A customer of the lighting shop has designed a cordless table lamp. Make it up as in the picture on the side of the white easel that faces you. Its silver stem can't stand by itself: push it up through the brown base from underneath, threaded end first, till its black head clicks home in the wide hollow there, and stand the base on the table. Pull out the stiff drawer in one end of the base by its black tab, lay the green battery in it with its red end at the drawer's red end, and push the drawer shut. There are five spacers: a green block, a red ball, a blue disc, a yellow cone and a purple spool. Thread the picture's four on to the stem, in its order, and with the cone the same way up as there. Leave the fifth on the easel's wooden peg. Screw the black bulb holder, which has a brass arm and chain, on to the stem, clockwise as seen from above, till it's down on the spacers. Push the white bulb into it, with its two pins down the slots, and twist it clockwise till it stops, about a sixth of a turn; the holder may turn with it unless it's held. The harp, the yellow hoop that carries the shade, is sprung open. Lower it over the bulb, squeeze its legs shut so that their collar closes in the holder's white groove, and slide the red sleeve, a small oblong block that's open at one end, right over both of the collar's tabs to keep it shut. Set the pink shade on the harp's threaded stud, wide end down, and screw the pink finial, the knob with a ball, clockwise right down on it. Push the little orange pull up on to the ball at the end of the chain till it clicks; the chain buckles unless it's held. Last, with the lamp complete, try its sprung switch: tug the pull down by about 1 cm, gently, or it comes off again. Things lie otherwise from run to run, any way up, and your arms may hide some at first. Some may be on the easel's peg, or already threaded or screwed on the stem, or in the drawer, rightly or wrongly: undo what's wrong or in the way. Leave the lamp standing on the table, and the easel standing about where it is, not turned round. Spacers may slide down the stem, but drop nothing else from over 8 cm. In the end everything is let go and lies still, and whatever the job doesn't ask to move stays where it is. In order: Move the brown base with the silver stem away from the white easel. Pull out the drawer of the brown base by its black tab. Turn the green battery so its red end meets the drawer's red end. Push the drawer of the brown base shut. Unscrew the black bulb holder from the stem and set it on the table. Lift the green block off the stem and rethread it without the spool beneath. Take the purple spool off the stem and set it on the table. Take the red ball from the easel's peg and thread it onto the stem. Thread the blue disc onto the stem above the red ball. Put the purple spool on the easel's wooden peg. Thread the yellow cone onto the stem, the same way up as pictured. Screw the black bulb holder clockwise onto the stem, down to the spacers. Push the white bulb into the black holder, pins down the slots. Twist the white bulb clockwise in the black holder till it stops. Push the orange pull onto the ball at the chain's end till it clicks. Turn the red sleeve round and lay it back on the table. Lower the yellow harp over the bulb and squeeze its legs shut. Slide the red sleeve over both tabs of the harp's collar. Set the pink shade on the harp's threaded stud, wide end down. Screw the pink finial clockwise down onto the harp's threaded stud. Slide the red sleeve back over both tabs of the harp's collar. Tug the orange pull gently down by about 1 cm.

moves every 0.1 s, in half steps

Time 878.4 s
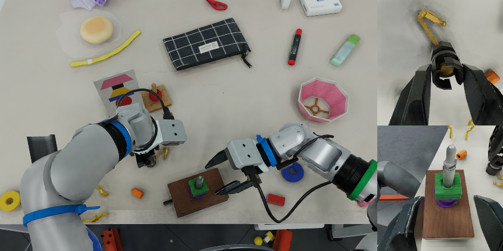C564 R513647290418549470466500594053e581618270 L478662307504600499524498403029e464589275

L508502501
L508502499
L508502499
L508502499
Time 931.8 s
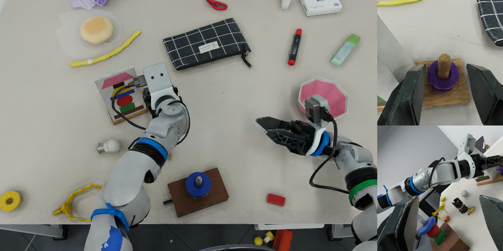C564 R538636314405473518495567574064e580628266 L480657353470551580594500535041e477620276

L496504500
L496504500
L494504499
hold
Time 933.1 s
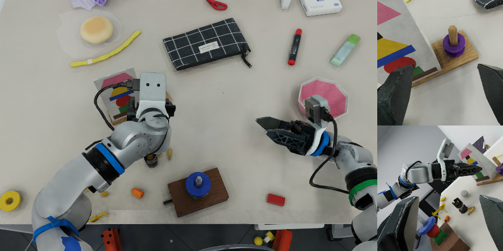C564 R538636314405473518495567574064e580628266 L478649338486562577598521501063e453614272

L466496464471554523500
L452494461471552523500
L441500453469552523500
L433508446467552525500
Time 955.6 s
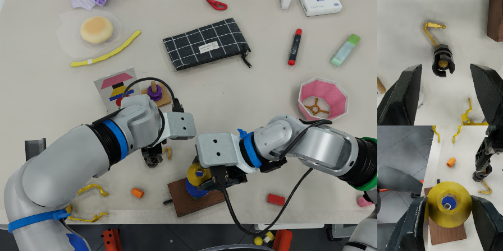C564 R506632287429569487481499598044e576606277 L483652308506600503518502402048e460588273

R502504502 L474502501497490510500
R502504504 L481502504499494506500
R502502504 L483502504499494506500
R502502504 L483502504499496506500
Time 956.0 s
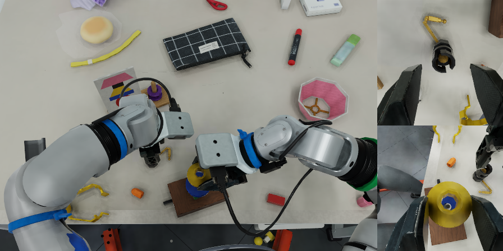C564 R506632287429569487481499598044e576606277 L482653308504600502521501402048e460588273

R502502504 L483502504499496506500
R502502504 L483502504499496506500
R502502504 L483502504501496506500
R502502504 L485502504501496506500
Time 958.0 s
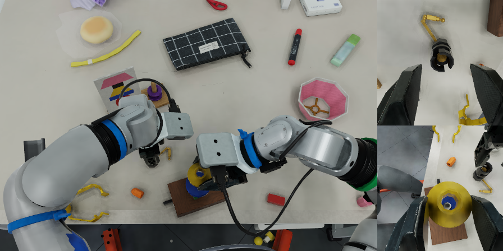C564 R506632287429569487482500598044e576606277 L481653307504600501521500402048e460588273

L485502506501496506500
L485502504499496506500
L483502504500496504500
L483502504500496504500
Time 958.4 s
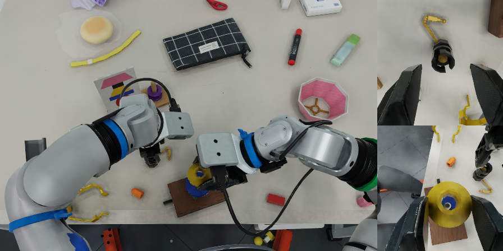C564 R506632287429569487482500598044e576606277 L482653308504600501521501402048e460588273

R500518500 L479530504501492506500
R500534502500500498500 L473558505501488510500
R500544502 L475562503499490508500
R498546500 L481548506499494506500
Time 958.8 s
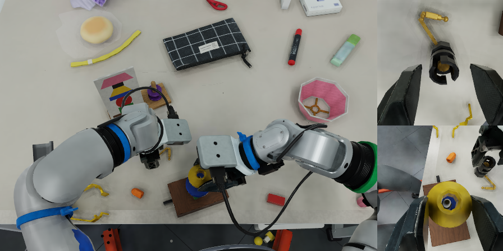C564 R506637288429569487483502599044e576609276 L480660307502600501524500403048e460593275

R498546498 L483526506502496504500
R496544496 L485514504501496506500
R496528496 L486506502499496506460
R496514496 L486506500499496506460
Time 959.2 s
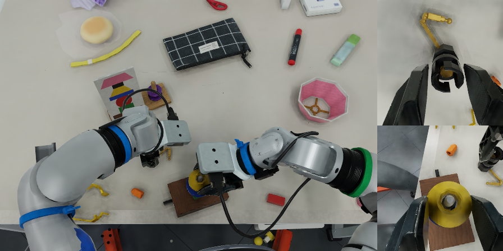C564 R506643288429569487483502599044e577612276 L480662308502600502524501403031e460594275

R496504496 L486506502500496504465
R498504496 L486506500500496504473
R498502496 L486506500500498504473
R498502496 L484506500499496506473
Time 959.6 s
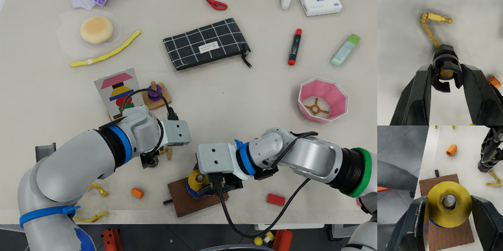C564 R506643288429569487483501599044e577612276 L480662308502600502524501403028e460594275

R498502496 L488482501498498504490
R498502496 L488462499
R498502496 L490452499
R498502496 L486470498
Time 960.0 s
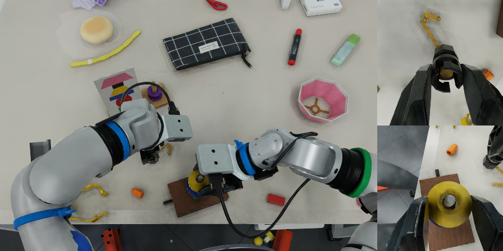C564 R506644288429569487483501598044e577612276 L481656308503600502523502403028e460590274

L486478498498496504490
L486478498
L486476500
L486480500500496504490
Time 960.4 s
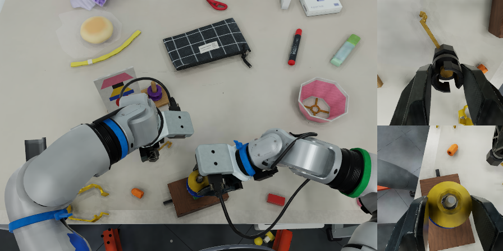C564 R506644288429569487482501598044e576612276 L482652308503600502523501403028e460588273

L484484500500496504490
L484484502500496504490
L486484502499496506490
L486486502499494506490
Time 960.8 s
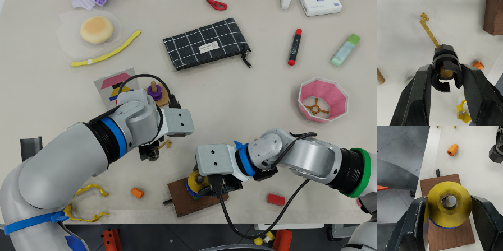C564 R506644288429569487482501598044e576612276 L482649308504600502522501402028e460586273

L484490502500494504490
L484496502500494504490
L483500504500496504490
L485500504499496506490
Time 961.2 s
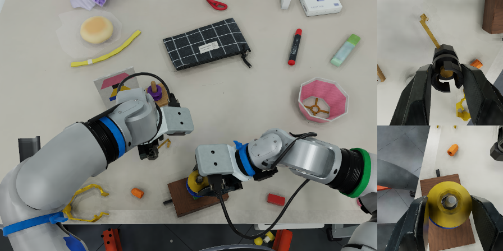C564 R506644288429569487482501598044e576612276 L482648307504600501523500403028e460585272

L485500504499496506490
L485500504501494506490
L483500504502494504490
L485502504500496504490
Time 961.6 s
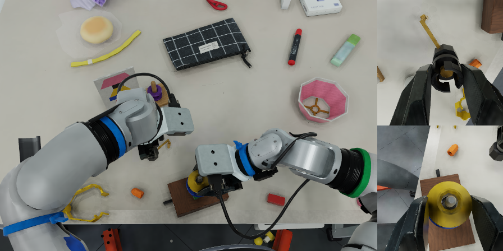C564 R506644288429569487482501598044e576612276 L482648307504600501523500403028e460585272

L485500504
L485500504502496504490
L485502504501496506490
L485502504499496506490
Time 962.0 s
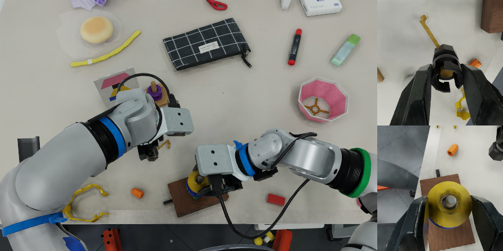C564 R506644288429569487482501598044e576612276 L482648307504600501522500403028e460585272

L485500506500494504490
L485500506500494504490
L485502504502496504490
L485502504501496506490
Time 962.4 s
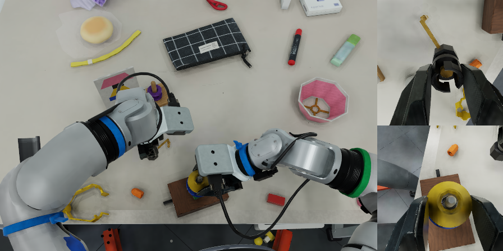C564 R506644288429569487482500598044e576612276 L482648307504600501523500403028e460585272

L486502502499496506490
L485502504500494504490
L485500504500496504490
L485500504502496504490
L485502506502496504490
L485502504502496504490
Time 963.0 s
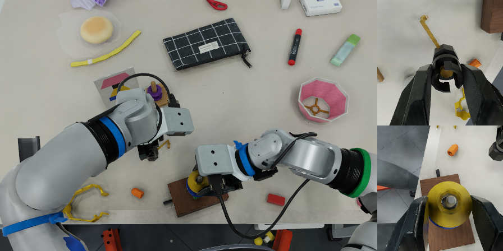C564 R506644288429569487482500598044e576612276 L482648307504600501522500403028e460585272

L485500506502494504490
L485500504500494504490
L485500504500494504490
L485500504500496504490
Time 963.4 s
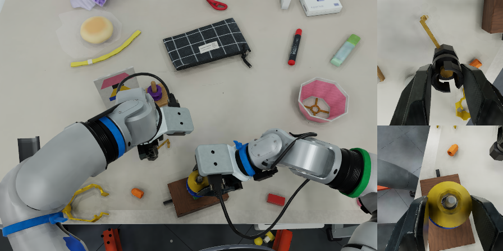C564 R506644288429569487482500598044e576612276 L481648307504600501523500403028e460585272

R500500500500500500516 L485502504501496506490
R500500500500500500516 L485502506501496506490
R500500500500500500511 L485502504500496504490
L485500504500496504490
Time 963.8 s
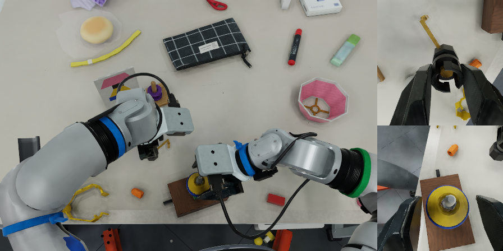C564 R506644288429569487482500598058e576612276 L482648307504600501522500403028e460585272

L485500504500494504490
L485502506501494506490
L485502506501494506490
L485502504499496506490
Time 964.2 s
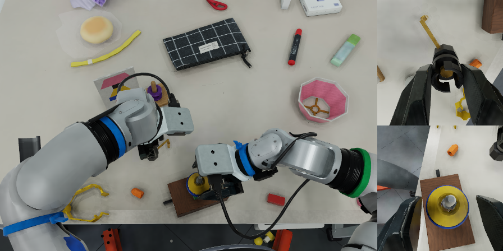C564 R506644288429569487482500598059e576612276 L482648307504600501523500403028e460585272

L485500504500496504490
L485500504500496504490
L485502504502496504490
L485502504502494504490
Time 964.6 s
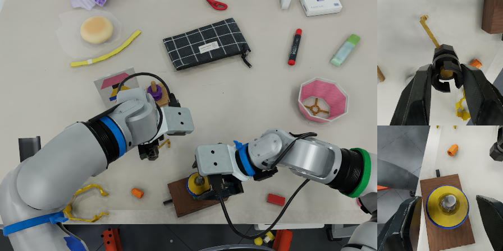C564 R506644288429569487482500598059e576612276 L482648307504600501522500403028e460585272

L485502504500496504490
L483500504500494504490
L483500504500494504490
L485502504499494506490
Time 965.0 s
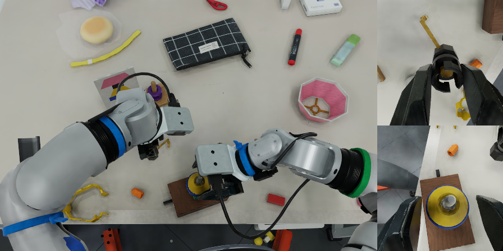C564 R506644288429569487482500598059e576612276 L482648307504600501523500403028e460585272

L485502504501496506490
L485502504501496506490
L485500504500496504490
L483500504500494504490
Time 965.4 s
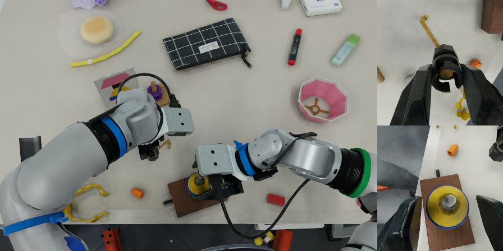C564 R506644288429569487482500598059e576612276 L482648307503600501522500403028e460585272

L483500504500494504490
L483500504502496504490
L485500504502496504490
L485500504500496504490
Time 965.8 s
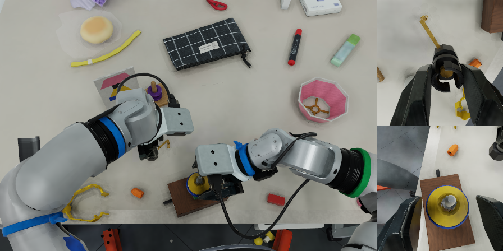C564 R506644288429569487482500598059e576612276 L481648307504600501523500403028e460585272

L485500504500494504490
L485500506500494504490
L485502504502496504490
L485502504501496506490
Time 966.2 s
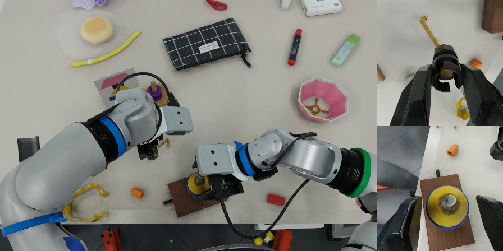C564 R506644288429569487482500598059e576612276 L481648307504600501523500403028e460585272

L488502503499496506490
L485500504500496504490
L485500506500496504490
L485500506502496504490
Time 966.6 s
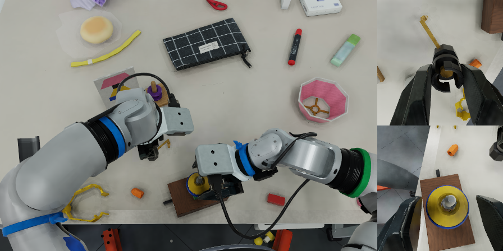C564 R506644288429569487482500598059e576612276 L482648307504600501522500403028e460585272

L485502506501494506490
L485502504501496506490
L485502504499496506490
L485502504500496504490
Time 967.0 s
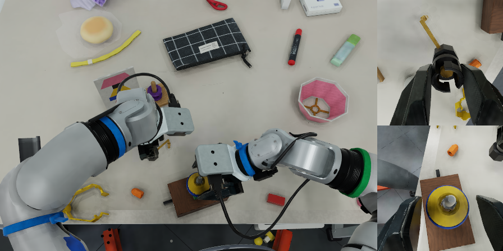C564 R506644288429569487482500598059e576612276 L482648307504600501522500403028e460585272

L485500504500494504490
L485502504502496504490
L483502504502494504490
L483502504499496506490
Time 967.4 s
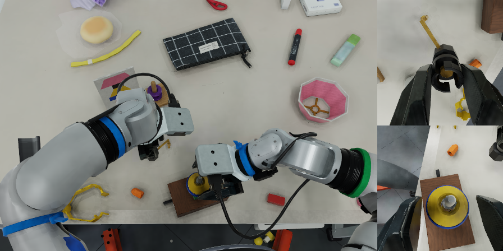C564 R506644288429569487482500598059e576612276 L482648307504600501522500403028e460585272

L485500504499494506490
L485500504500494504490
L485500504502494504490
L485500504502496504490
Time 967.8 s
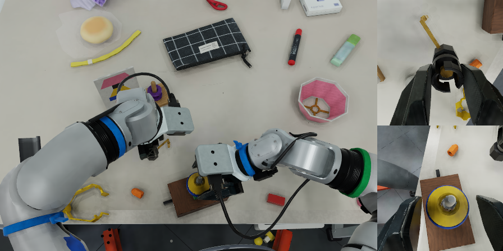C564 R506644288429569487482500598059e577612275 L482648307504600501523500403028e460585272

R518476502 L485502504500496504490
R536452506 L485500506500496504490
R536448506 L485500506500494504490
R533458508500506504500 L490472501501496506490
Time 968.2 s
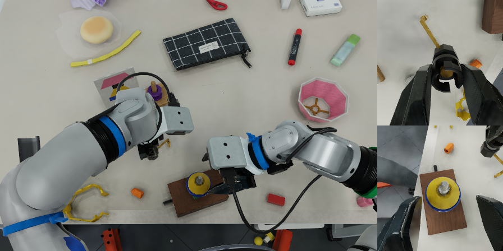C564 R511638289429570489483499599059e580608273 L482647307504600501523500403028e460584272

R539468512497512506500 L494444495501496506490
R546468519499518506500 L497424490499496506490
R527478509499510506500 L491452491498494504490
R530484515499516508500 L500458486498492504490
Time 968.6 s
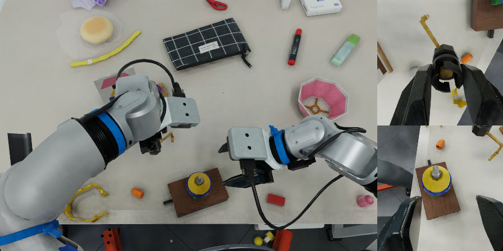C564 R518634292427569495491498600059e585605267 L484636306503600502521501402028e462578269

R538488520499522508500 L510454479498492504490
R546488525499526508500 L519448476500492504490
R549484530501530510500 L534464467500492502490
R558482537501536512500 L545480461500490502490
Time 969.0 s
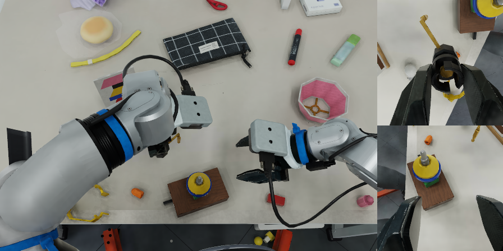C564 R526633295425566506507499600059e589603260 L489628301503600502523502403028e464573267

R566478541503540512500 L555492454500490500490
R566476541502540514500 L559496454502490500490
R541480529503526510500 L536498470500492500490
R537482526503524510500 L531498473500492500490
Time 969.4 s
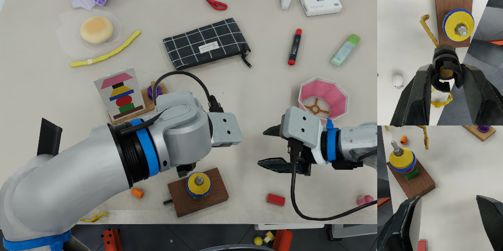C564 R536631300425562521526499597059e591598252 L499627293504600503525502403028e469571267

R538484524503524508500 L528498479502490500490
R546486525501528508500 L535498476500492500490e533486494
R530486519501518506500 L522500484500492500490e525484489
R526490517501516506500 L504502498500492502490
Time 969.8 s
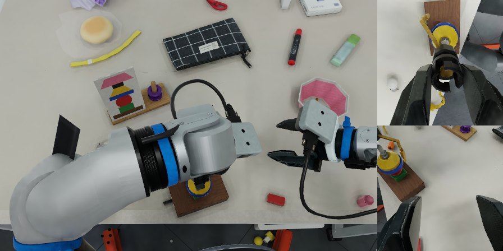C564 R541629303426559531537498593059e591595248 L505626289504600504525503403028e473569265

R527496515499516506500 L493508505498492502490
R529496513500518504500 L491504509500492502490
R525496513500514504500 L491502509500492502490
R525496513500514504500 L491502511500494502490
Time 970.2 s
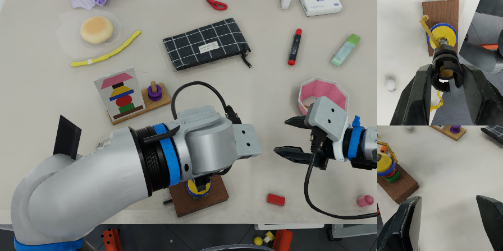C564 R544628305427558536543498590059e591593246 L506627288504600504526502403028e474569265

R523498513498514504500 L489502511500494502490e505492492
R525498511498514504500 L489502511502494502490e505492492
R523498511498512502500 L489504509500494502490
R519498508498510502500 L489508507498494502490
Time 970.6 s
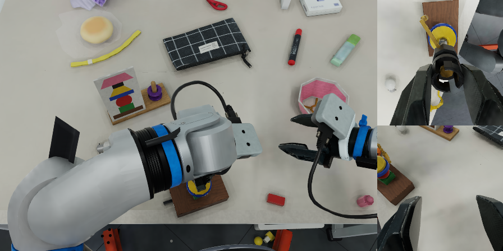C564 R547628306428557539547499588059e591592245 L506626288505600504526503403028e474568264

R511500505500506502500 L489504511500494502490
R510500503 L489504509500494504490
R510502503 L489504509500492504490
R510502503 L489504511500492502490
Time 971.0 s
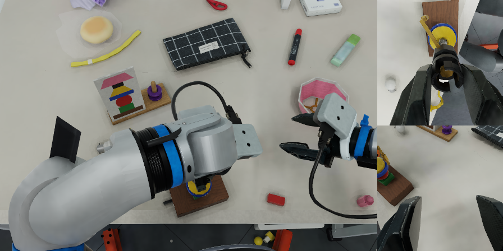C564 R547627306428556540548499588059e591592245 L506627288504600504526503403028e475568264

R510502503 L489502511500492502490
R510502503 L489502511500494502490
R510502503 L489502511500494502490
R510502503498506500500 L489502511500494502490
R510502503498506500500 L489502513502492502490
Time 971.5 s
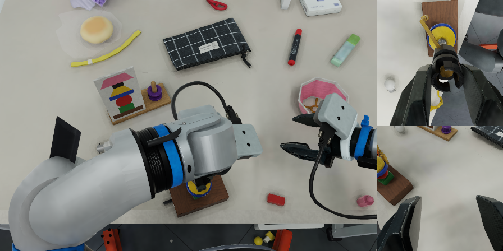C564 R547628306428556541549499587059e591592245 L506627288505600503526502403028e475568264

R506500503 L489502513502492502490
R506500503 L489502511502492502490
R504500502 L489502511500492502490
R506500503 L489502511500494502490
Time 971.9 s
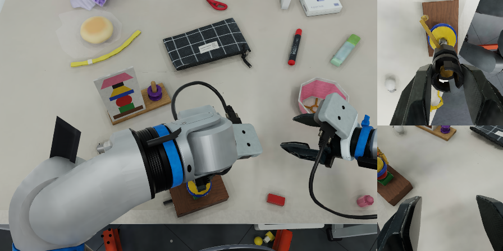C564 R547628306428556541549499587059e591592245 L506627288505600504526502403028e475568264

R504500502 L489502511500494502490
R504500502 L489502513502494502490
R504500502 L489502513502494502490
L489502513502494502490
R504500502 L489502511500494502490
R504500502 L489502511500494502490
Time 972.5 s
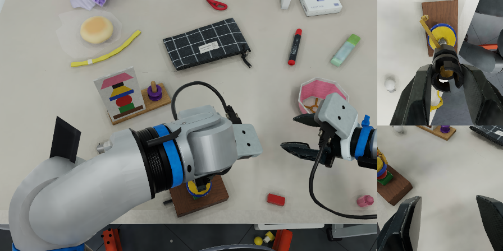C564 R548628306428556541549499587059e591592245 L506627288505600504526502403028e475568264

L489502513502494502490
L489502513502492502490
L489502513502492502490
L489502511500492502490
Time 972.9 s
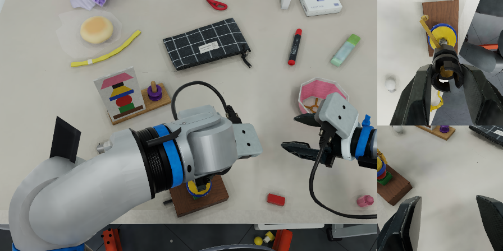C564 R548628306429556541550500587059e591592245 L506627288505600504526503403028e475568264

L489502511500494502490
L489502511500494502490
L491514513502492502490
L490524515502492502490
L493528513500492502490
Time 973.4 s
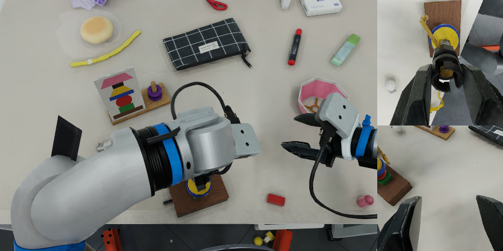C564 R548628306429556541550500587059e591592245 L506628289505600504527503404028e474569265

L495522510
L493520509
L491520509
L489522509
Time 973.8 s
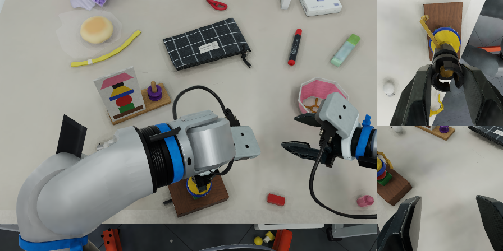C564 R548628306429556541550500587059e591592245 L506631289505600505527503404028e475570266

L489522509
L489520509
L489514509
L489510507
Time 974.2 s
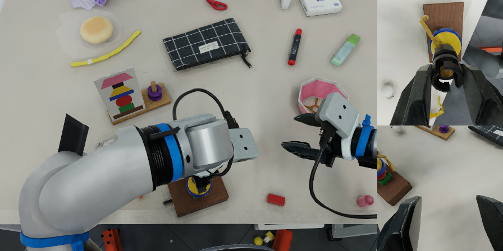C564 R548628306429556541550500587059e591592245 L506633289505600505527503404028e474571267

L489508507
L489508507
L489508509
L489506507
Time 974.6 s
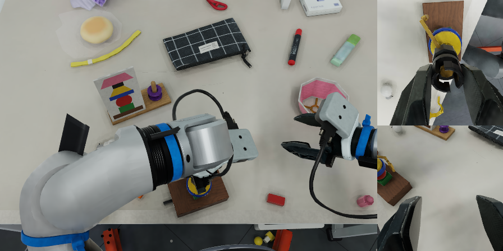C564 R548628306429556541550500587059e591592245 L506634289505600504528503404028e474571267

L493504507
L493504507
L493502507
L491502507
L491502507
L491502507
L491502507
L491502507
L491502507
L491502507
L491502507
L491502507
L491502507
L491502507
L491502507
L491502507
L491502507
L491502507
L491502507
L491502507
L491502507
L491502507
L491502507
L491502507
L491504507504538504490
L491504507506580505490
L493504509509612507490
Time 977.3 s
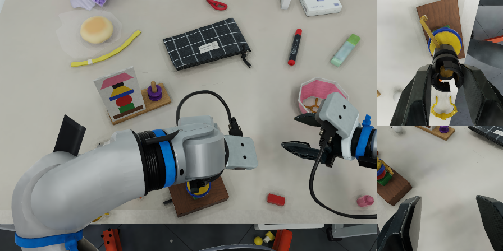C564 R548628306429556541550500587059e591592245 L506634289506600503500503400028e472572267

L495504510509620507490
L493506509509620509490
L491506509509620509490
L491506509509622509490
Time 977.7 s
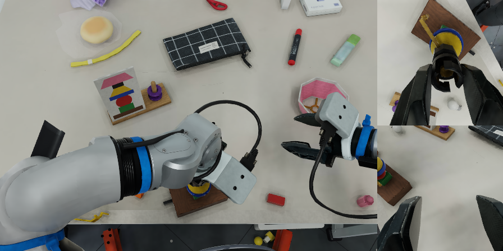C564 R548628306429556541550500587059e591592245 L506634289506600503434506425028e466573267

L491506507509622509490
L491504509509620509490
L491504509509620507490
L491506511509620507490
